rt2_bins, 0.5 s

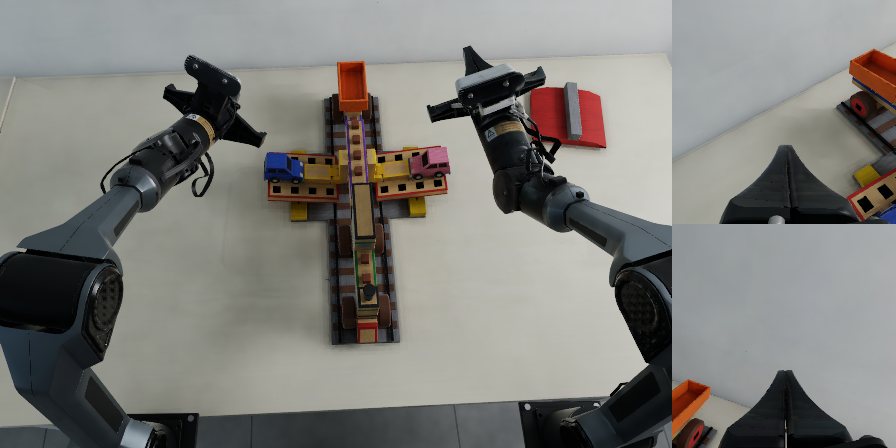R 513 -178 265, 98 19 5, 17 -95 27, 0. L 522 190 173, 84 -25 -49, -41 -87 -26, 0. Camera -25 34 827, 43 -1 -90, -3 -100 0

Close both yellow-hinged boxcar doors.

0 123 126 101 111 140 190 255 94 132 91 113 133 66 255
